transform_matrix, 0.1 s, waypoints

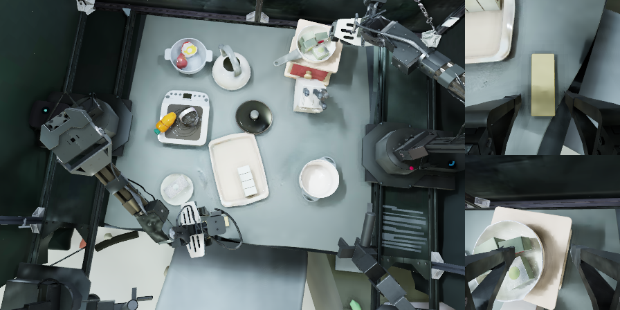R 303 -245 175, 51 23 -83, 7 -97 -23, 62. L -273 83 13, 15 -44 -88, -95 -30 -1, 54. Camera -262 24 1056, 20 1 -98, 10 -99 1
right matrix: 0.857 0.072 0.511 0.303 -0.055 -0.972 0.230 -0.245 0.513 -0.225 -0.829 0.175; gripper: 0.062
left matrix: 0.265 -0.952 0.151 -0.273 -0.843 -0.305 -0.443 0.083 0.468 -0.010 -0.883 0.013; gripper: 0.054

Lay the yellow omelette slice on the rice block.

right matrix: 0.856 0.073 0.512 0.303 -0.055 -0.971 0.231 -0.244 0.514 -0.226 -0.828 0.176
left matrix: 0.271 -0.950 0.153 -0.273 -0.839 -0.311 -0.446 0.083 0.471 -0.008 -0.882 0.013
